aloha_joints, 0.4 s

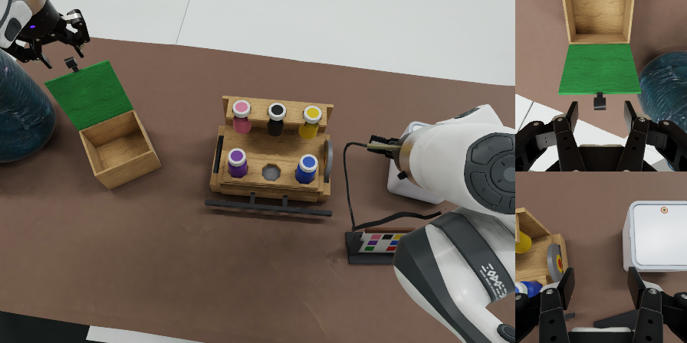R joints -1 -21 25 -141 -19 150 49, 513 -205 237, 55 -8 -83, -14 -99 0, 59. L joints -1 -2 -1 -109 10 119 142, 610 458 277, 21 16 -96, -57 82 1, 60. Camera 181 24 777, 42 4 -91, 13 -99 1
[-0.017, -0.029, -0.019, -1.894, 0.175, 2.083, 2.482, 0.68, -0.022, -0.360, 0.439, -2.454, -0.336, 2.609, 0.853, 0.67]

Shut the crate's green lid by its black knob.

[-0.011, 0.002, -0.013, -1.835, 0.160, 2.055, 2.497, 0.68, -0.022, -0.360, 0.439, -2.454, -0.336, 2.609, 0.853, 0.68]
